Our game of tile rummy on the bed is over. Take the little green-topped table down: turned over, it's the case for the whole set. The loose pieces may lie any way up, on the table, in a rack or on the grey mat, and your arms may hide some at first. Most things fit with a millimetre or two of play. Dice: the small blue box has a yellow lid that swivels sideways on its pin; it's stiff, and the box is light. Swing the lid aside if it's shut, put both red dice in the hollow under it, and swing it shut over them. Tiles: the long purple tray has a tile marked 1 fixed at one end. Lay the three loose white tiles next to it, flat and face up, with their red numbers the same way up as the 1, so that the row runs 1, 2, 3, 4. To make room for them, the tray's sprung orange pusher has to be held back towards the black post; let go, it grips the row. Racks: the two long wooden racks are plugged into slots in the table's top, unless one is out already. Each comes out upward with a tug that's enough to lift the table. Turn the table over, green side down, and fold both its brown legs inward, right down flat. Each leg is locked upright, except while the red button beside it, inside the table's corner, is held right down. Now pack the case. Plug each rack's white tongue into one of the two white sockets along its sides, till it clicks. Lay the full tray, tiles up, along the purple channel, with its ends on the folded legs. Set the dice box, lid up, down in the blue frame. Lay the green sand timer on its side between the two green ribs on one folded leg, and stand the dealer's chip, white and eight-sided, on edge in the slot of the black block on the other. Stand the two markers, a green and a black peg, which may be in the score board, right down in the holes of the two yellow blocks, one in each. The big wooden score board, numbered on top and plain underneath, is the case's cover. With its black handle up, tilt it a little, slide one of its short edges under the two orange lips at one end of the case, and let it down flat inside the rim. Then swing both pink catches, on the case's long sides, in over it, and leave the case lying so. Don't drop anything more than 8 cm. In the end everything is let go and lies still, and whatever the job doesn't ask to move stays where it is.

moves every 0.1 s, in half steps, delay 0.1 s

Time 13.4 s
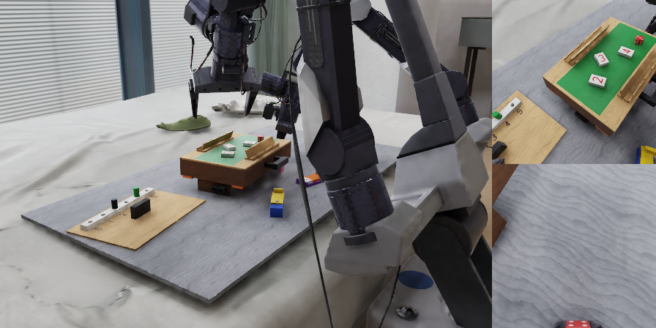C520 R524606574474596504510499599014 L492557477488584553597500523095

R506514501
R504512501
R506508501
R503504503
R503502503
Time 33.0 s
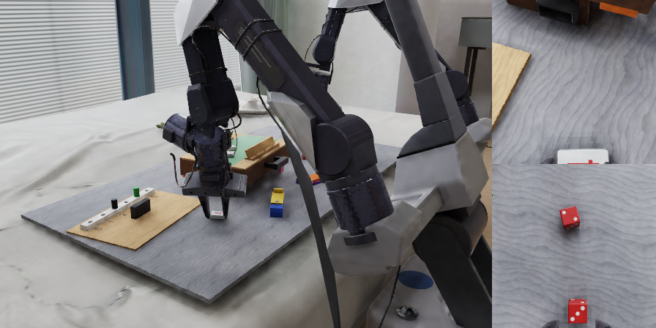C520 R545600569488599505535499594024 L490608470504593538600500490029

hold
hold
L498500498500500500514
L498500498500500500511
L498500500500500500508
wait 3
L498490498
L499480494
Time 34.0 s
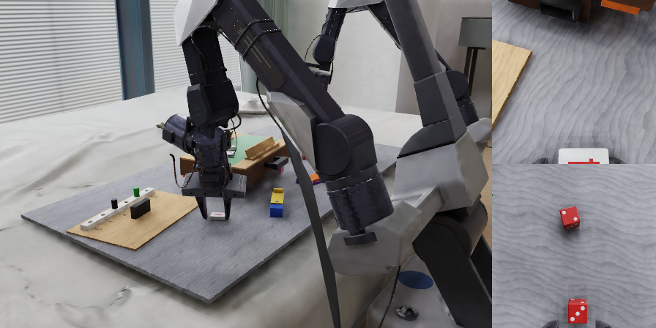C520 R545600569488599505535499594024 L490608469504593537600499491039

L498460491
L496442491
L495414495502494502500
L494394501501486504500
L493388525501482506500
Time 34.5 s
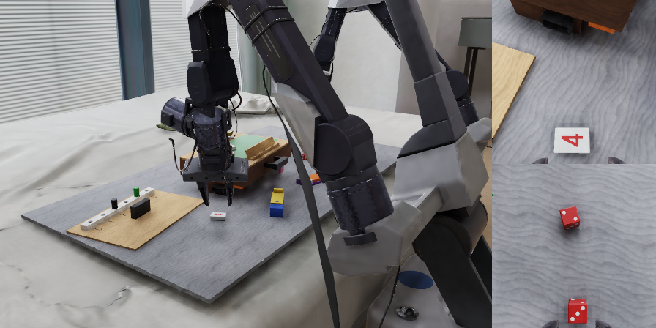C520 R545600569488599505535499594024 L491597466505594535600497494039

L497392544501480504500
L502428566502482502500
L506464577502484502500
L513488574498488500500
L517498573497488497500
